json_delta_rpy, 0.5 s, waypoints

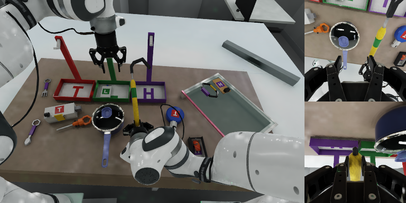R 356 49 164, 78 16 -60, -20 98 1, 25. L 496 166 362, -20 -4 -98, 21 -98 0, 60. Camera 5 0 851, 57 -2 -82, 4 -100 5

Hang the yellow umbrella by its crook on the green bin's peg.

{"right": {"position": {"x": -3.6, "y": -7.3, "z": 8.6}, "rotation": {"roll": -0.1, "pitch": -0.8, "yaw": 0.5}, "grip": 0.01}, "left": {"position": {"x": 0.2, "y": 0.1, "z": 0.0}}}
